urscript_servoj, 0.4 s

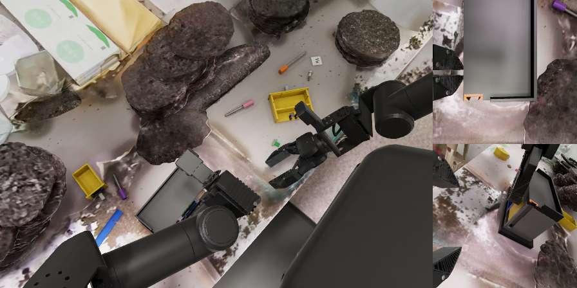R joints -9 -75 77 -106 -71 -12 20, 213 -174 88, 27 79 -55, 55 -59 -59, 81. L joints -68 16 -122 -111 135 -29 72, 289 -23 89, 25 2 -97, 9 -100 0, 8. Camera 178 68 946, 22 -23 -95, -72 -69 0
servoj([-0.1550, -1.3096, 1.3423, -1.8487, -1.2347, -0.2158, 0.3554]) # right
rq_move(64) # right
servoj([-1.1890, 0.2749, -2.1228, -1.9348, 2.3526, -0.4996, 1.2636]) # left
rq_move(236) # left

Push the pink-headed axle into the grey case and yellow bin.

servoj([-0.2694, -1.3242, 1.2951, -1.7924, -1.1123, -0.0799, 0.3691]) # right
rq_move(112) # right
rq_move(255) # left
